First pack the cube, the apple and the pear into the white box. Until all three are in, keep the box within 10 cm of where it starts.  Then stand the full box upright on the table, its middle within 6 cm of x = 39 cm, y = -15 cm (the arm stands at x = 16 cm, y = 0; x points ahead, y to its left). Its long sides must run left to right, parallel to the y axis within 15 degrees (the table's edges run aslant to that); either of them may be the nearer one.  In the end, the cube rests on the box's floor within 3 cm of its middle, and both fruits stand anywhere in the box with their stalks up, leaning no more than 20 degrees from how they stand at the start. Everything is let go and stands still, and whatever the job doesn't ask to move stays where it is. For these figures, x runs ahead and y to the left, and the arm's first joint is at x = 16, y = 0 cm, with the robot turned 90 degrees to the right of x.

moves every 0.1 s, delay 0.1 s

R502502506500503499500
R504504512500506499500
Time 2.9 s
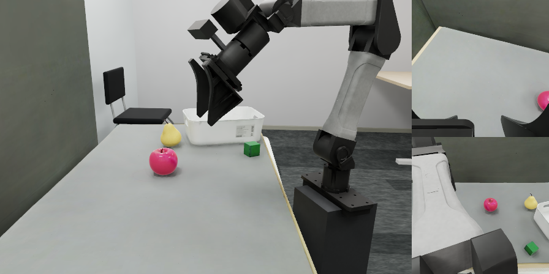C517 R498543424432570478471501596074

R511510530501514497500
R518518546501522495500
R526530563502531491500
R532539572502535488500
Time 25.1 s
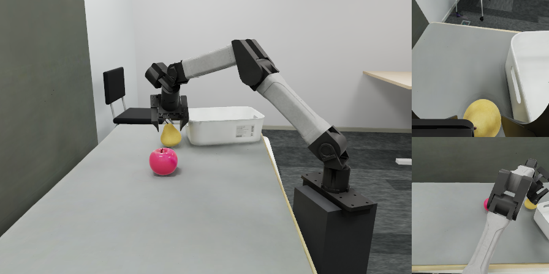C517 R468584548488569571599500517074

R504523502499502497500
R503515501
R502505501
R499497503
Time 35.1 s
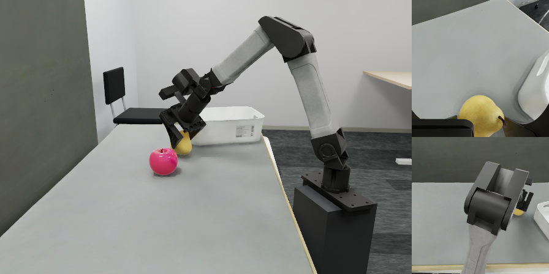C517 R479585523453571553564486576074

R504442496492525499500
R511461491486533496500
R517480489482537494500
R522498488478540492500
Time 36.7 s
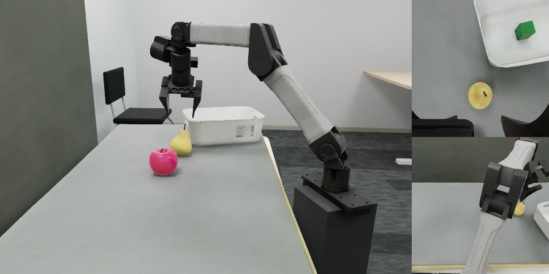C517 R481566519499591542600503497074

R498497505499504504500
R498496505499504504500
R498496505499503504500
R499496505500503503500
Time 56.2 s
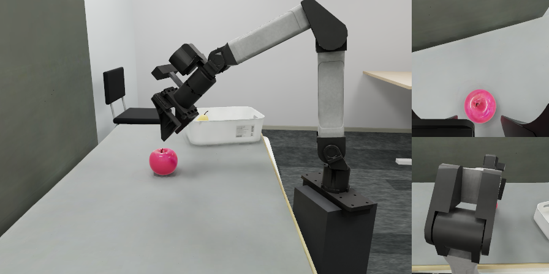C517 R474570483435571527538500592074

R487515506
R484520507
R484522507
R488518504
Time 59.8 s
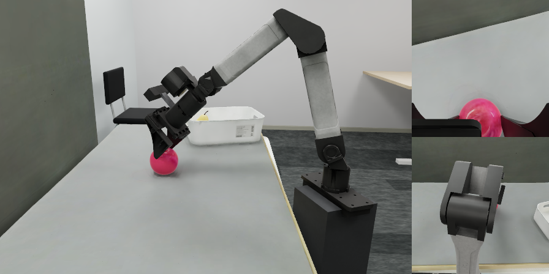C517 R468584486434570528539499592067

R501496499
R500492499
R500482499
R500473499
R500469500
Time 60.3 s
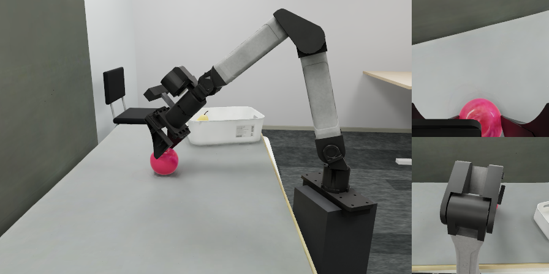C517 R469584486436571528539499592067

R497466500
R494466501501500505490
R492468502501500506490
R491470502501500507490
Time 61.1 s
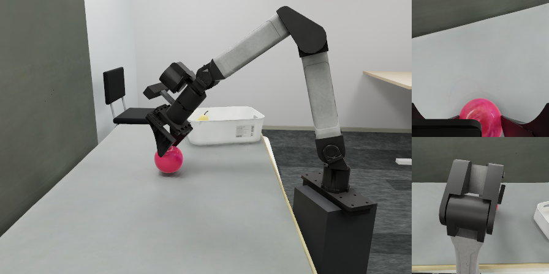C517 R471581485440575526538498592067

R491480502501500506490
R496492501500500503490
R499502500
R500506500
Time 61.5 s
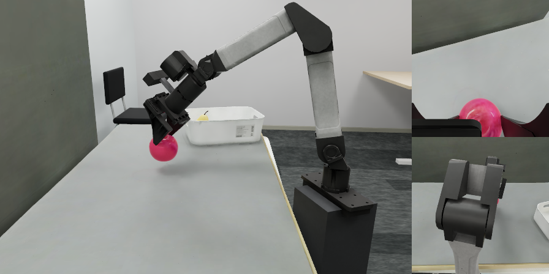C517 R468574486435570528538499592067

R500506500
R500505500
R500505500
R500505500
R500505500
R500505500
R500505500
R500505500
R503502505500502499490
R506500509500503499490
R513493521500507499490
R520486531500511499490
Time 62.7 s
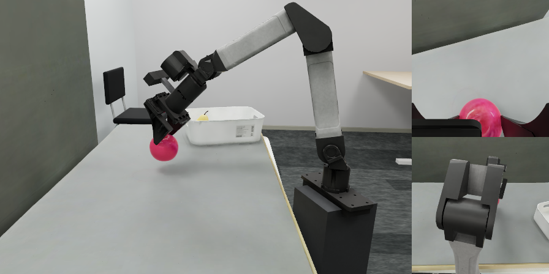C517 R469574487435570528540500592067

R529476543500516499490
R537466551500519499490
R540455555501521500490
R540446557502522501490
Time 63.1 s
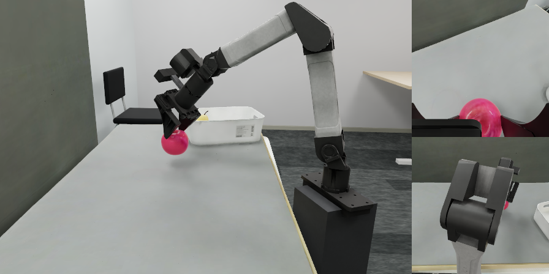C517 R477572501441572536553501585067

R541445557503522501490
R544450555502522499490
R547458554501523498490
R549463554500523497490
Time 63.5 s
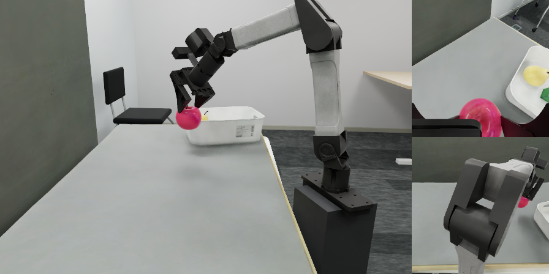C517 R487558522448569550571502571067

R549471554499524496490
R549480556498524495490
R548495557496525494490
R549507556495525493490
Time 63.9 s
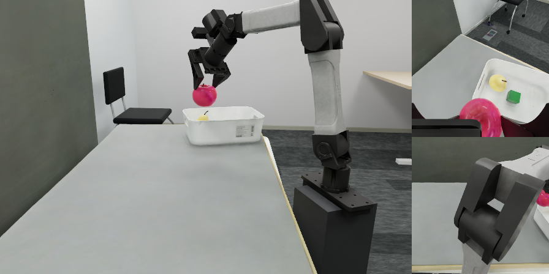C517 R500545543459565564586503552067

R549517554494525493490
R548519554495525494490
R546524553496524495490
R544528553497524496490
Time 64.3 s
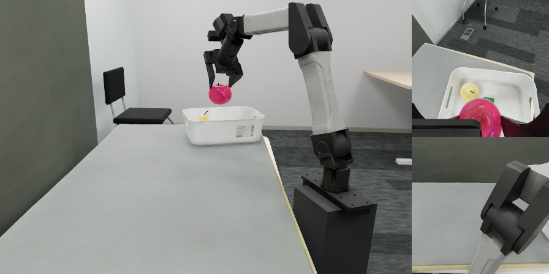C517 R514549564478568569596502529067

R541535550497523496490
R538539549498522497490
R529540538499518497490
R521539529501514498490
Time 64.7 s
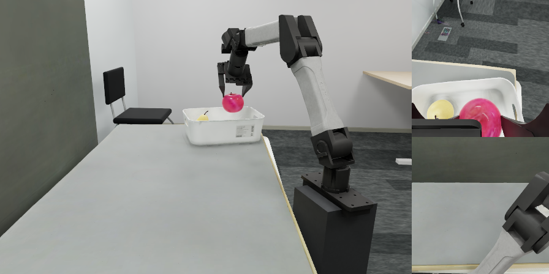C517 R527562579495572569600500507067

R510532519503509499490
R502529512505505500490
R500529506503503499490
R501529504502503499490
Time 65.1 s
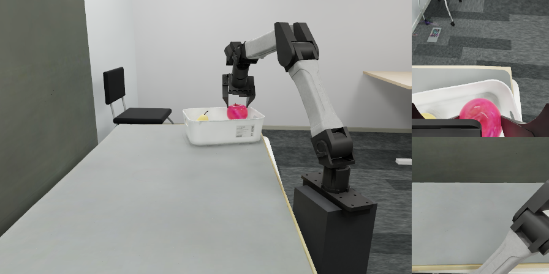C517 R531573584500572569600500500067

R501522505502503499490
R501519505503502499490
R501516504502502498490
R502513502501502498490
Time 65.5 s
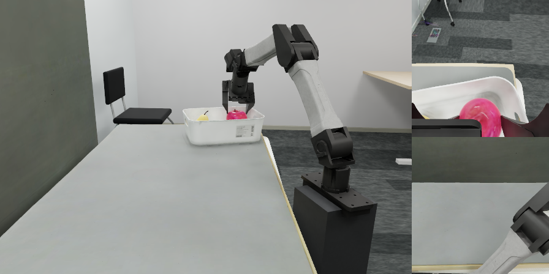C517 R530578585500571570600501499067

R502509502500502497490
R503509501500502497490
R503509500500502497490
R503509500500502497490
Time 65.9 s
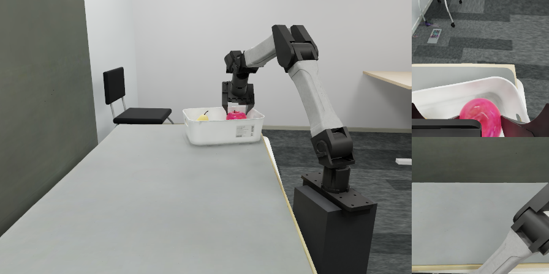C517 R530578585500570571600501499067

R503509499499502497490
R502508498
R501506498
R500502498
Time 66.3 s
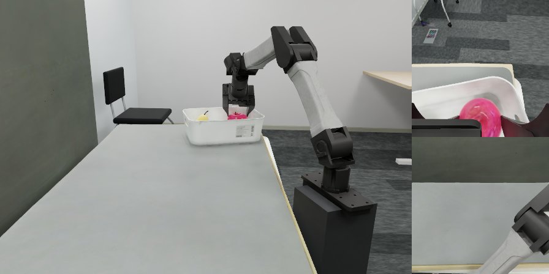C517 R531580586503570571600499497067

hold
hold
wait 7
R500499499500500500514
R500499499500500500508
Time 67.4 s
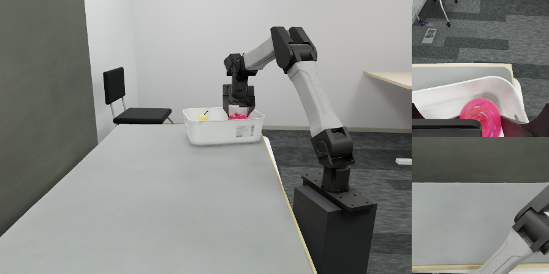C517 R532581586503570571600499496067

R500499499500500500507
hold
hold
hold
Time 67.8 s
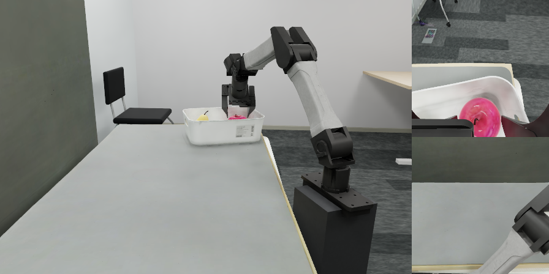C517 R532581586503570571600499496074

R500493499
R500486499
R498475493498492500500
R496463489497485500500
R491457483495474499500
R488451479495466500500
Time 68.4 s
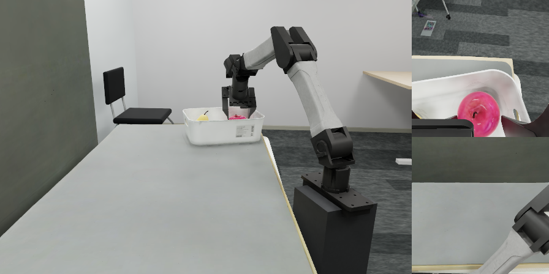C517 R532582582502575566600496502074

R486447477496460500500
R487450476496458499500
R490455475496457498500
R491460472496457496500
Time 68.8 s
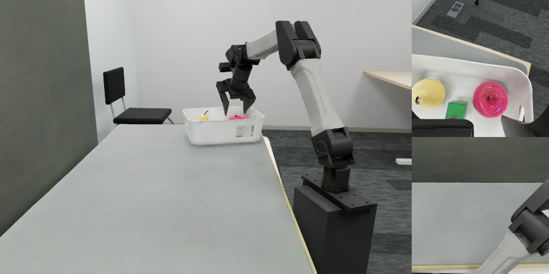C517 R527575575482581556593496535074

R492463469496456495493
R492463469497456495493
R492467469498456495490
R491473469499456494495
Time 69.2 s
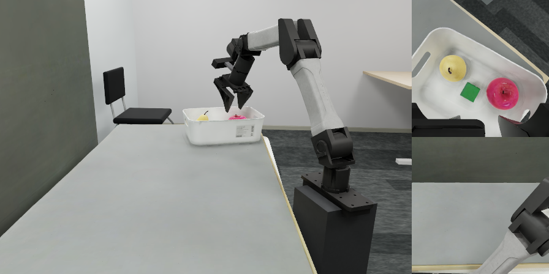C517 R525569567468586540573495568063

R492482467499456493490
R489486466499455492500
R487488466500455492488
R487489468501455493500
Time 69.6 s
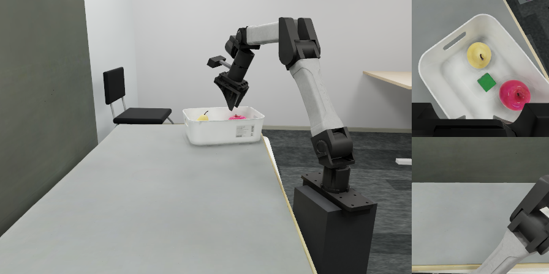C517 R524567559464590523541494591048

R488492470502456493489
R490493471503457493500
R492492477504464496492
R493491482504470498500
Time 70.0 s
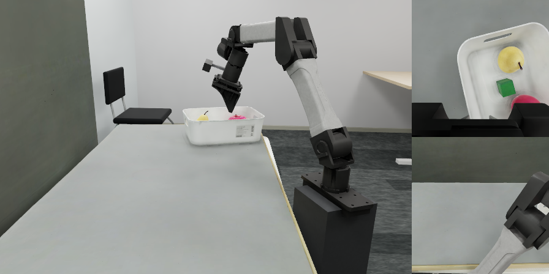C517 R521567550466594508502492600037

R497489488503480500500
R498485493503488502500
R497483496503492503500
R497483497503495504500
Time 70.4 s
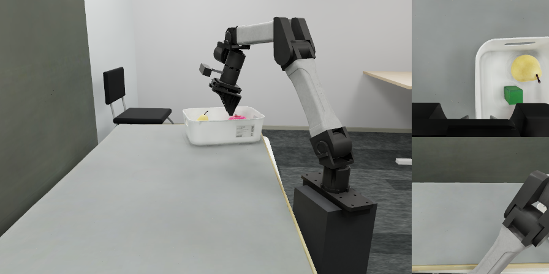C517 R520569547469595502485493599036

R497483497503495504500
R496483497503496504500
R497484497502497504500
R497489498501498503500
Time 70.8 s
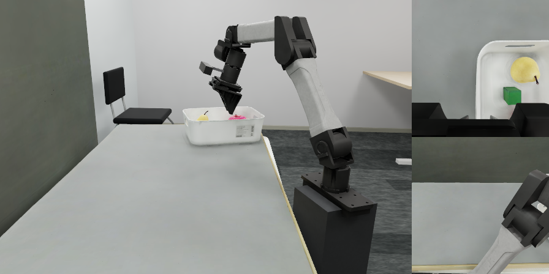C517 R520567546468595503482491598036

R498495499
hold
R499500502
R499500503
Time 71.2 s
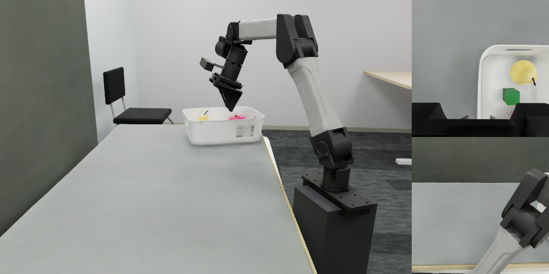C517 R519565545466594502481491598036

R499500503
R499500503
R499501502
R499501502
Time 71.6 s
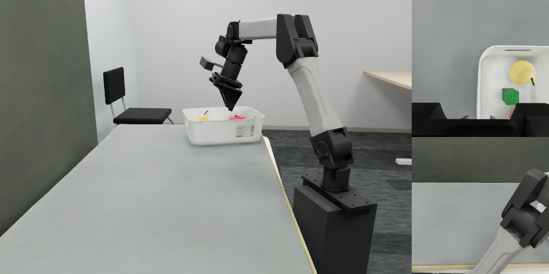C517 R519564545465594503481490598036

R500502501
R500502501
R500504500
R500504500
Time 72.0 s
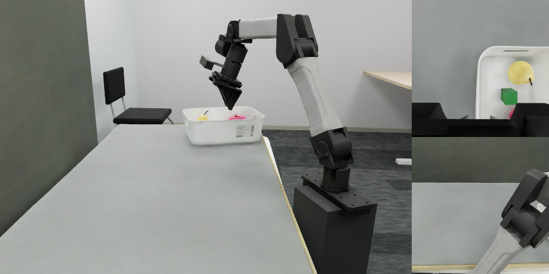C517 R519564546465594503481489598036

R500509499
R499513499
R499524499
R498533500500500499500
R496536503
R494532508504499502500
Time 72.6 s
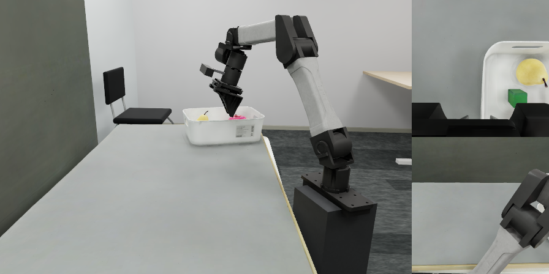C517 R520571544468595499480495598036

R492529513506500503500
R493529514506500503500
R493526513506500503500
R494524512505500502500
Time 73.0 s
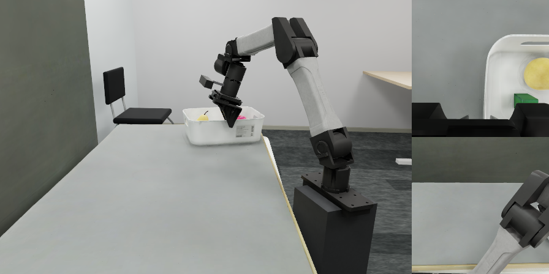C517 R520580544467595499480494598036

R495518510504500502500
R496513509503500501500
R498512506
R499512504
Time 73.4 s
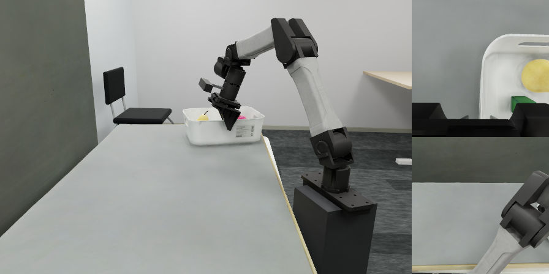C517 R519582546466594502480491598036

R500512503
R500512503
R500512502
R501510502
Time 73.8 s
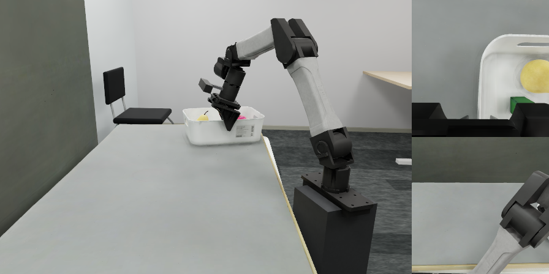C517 R518583546465594503480490597036

R501506501
R501502501
hold
hold
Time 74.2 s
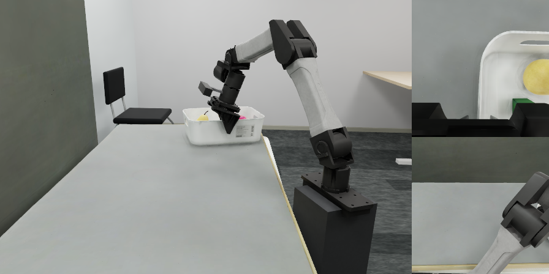C517 R518585546466594502480490598036

R501499500500500500464
R501499500500500500464
R501499500501500500479
hold
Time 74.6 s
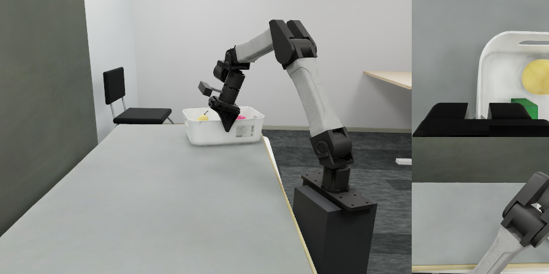C517 R518585547465594503480490597002

R502500499
R502500499
R502496499
R502493499
R501484499
R501475499
R502466499
R502458498
R500460500
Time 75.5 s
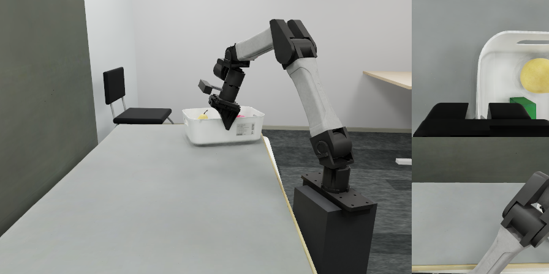C517 R519582546467594501480492598002

R497463505503500502499
R495470508504500503499
R495476509504500503499
R494479509505500503499
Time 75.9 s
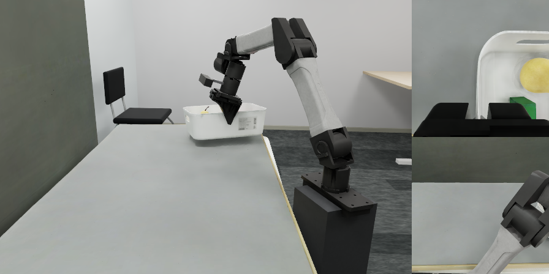C517 R520577544468595498480495598002

R494481510505500503499
R493480511506500504499
R493480512506500504499
R493482512506500504499
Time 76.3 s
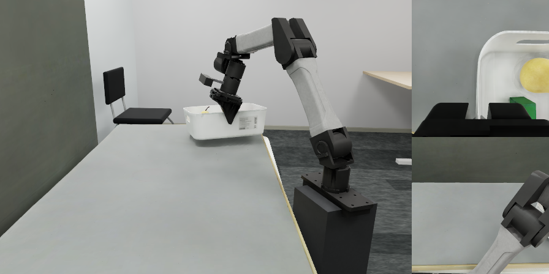C517 R520577544469595498480496598002

R494485510505500503499
R496491505503500502499
R498496502
hold
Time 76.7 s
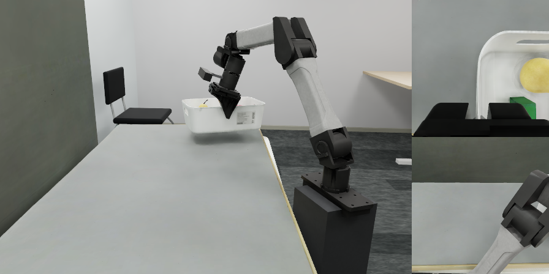C517 R518573547466594502480491598002

hold
R499499498501501500499
R498499495501502500499
R496499487501506500499
R493499479501509500499
R489497467501513500499
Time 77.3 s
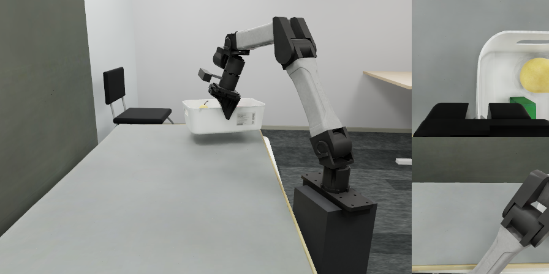C517 R518575545467594501482493598002

R485489462504516502499
R481483458507521503499
R478482456508526504499
R478485455508530503499
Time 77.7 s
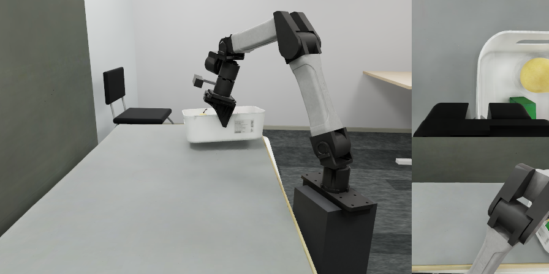C517 R514576530470595501494497600002

R479490454507532503499
R482493455506534502499
R485495455506535501499
R487495457506536501499
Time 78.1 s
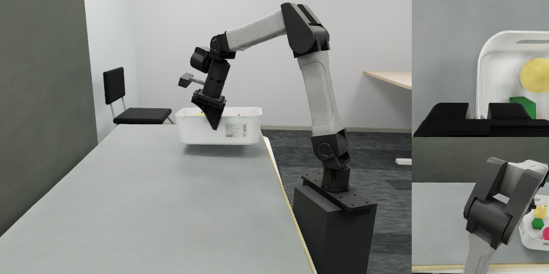C517 R506574512472595511518494598002

R489495458506537501499
R491496459506537500499
R493496459505537500499
R497497460505537499499
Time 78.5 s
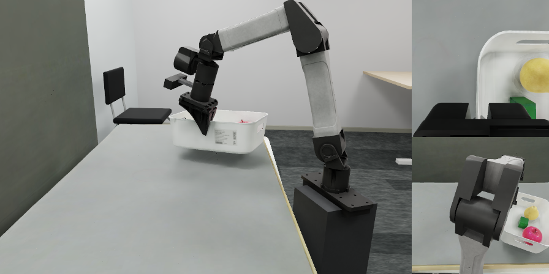C517 R498573496476595520544492589002

R500497460504537498499
R504498461504536496499
R506498461503536495499
R507501462503536493499
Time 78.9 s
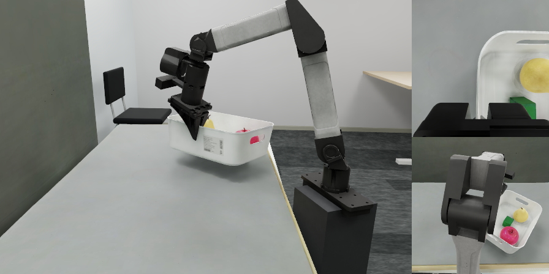C517 R492572482480594527568494573002

R509506463502535491499
R514513465502534489499
R518516467502533488499
R522521476502527488499
